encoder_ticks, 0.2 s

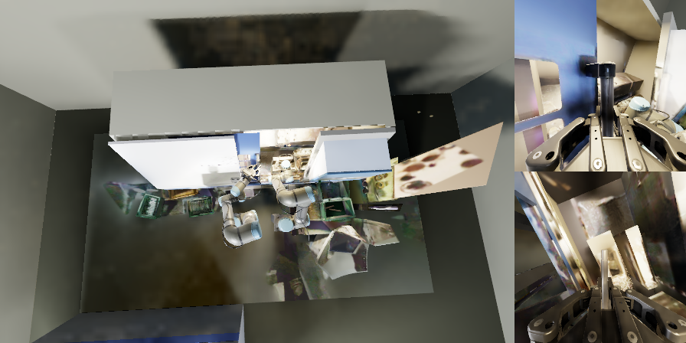R joints -75 -119 -121 -28 87 -58, 531 -229 176, 6 -2 -100, 95 -30 7, 14. L joints -71 -81 -145 17 37 11, 487 22 553, 76 -59 -27, -55 -80 22, 28. Camera 162 34 2226, 16 0 -99, 2 -100 0
1197,700,669,1724,3039,1390,14,1244,1123,398,2237,2468,2173,28

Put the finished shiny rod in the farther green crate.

1185,779,560,1766,3039,1322,0,1244,1123,398,2237,2468,2173,27
